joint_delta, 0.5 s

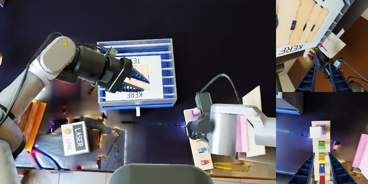R joints -70 -68 95 -124 -52 59 -15, 282 -200 83, 14 2 -99, 19 -98 0, 32. L joints -59 39 -57 -59 -51 -65 -127, 403 -9 178, -14 -83 -54, 58 -51 64, 28. Camera 134 2 1142, 25 1 -97, 2 -100 0

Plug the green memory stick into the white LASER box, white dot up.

R499502496508513493505501
